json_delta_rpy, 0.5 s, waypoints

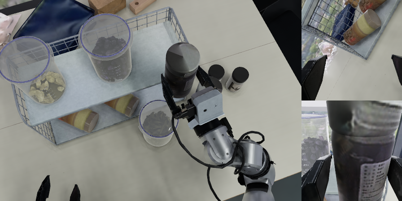R 350 -129 308, 99 10 6, 10 -99 0, 62. L 246 187 117, 92 -32 -21, -35 -49 -80, 79. Camera 128 7 846, 32 -11 -94, -32 -95 0

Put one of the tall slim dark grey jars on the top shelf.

{"right": {"position": {"x": 47.1, "y": 17.4, "z": 7.1}, "rotation": {"roll": 0.3, "pitch": -0.2, "yaw": 0.1}, "grip": 0.60}, "left": {"position": {"x": 0.0, "y": -0.2, "z": 0.0}, "rotation": {"roll": 0.3, "pitch": -0.1, "yaw": 0.1}, "grip": 1.00}}
